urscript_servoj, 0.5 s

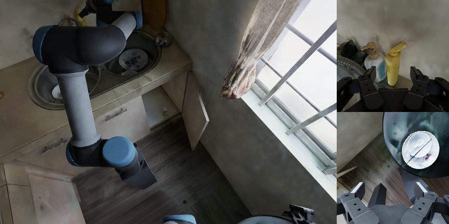R joints -205 -117 116 -88 -89 17, 326 -249 1078, 1 1 -100, -66 -75 -1, 85. L joints -123 -53 78 -150 -46 -46, 170 1085 1025, -37 72 -59, 89 46 1, 61. Camera 80 -2 1678, 23 38 -89, 86 -51 0
servoj([-3.5749, -2.0481, 2.0213, -1.5420, -1.5585, 0.2918]) # right
rq_move(0) # right
servoj([-2.1423, -0.9250, 1.3563, -2.6100, -0.7947, -0.7945]) # left
rq_move(71) # left

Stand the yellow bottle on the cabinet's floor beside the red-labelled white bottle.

servoj([-2.0894, -0.7202, 0.9903, -2.1819, -0.7724, -1.1109]) # left
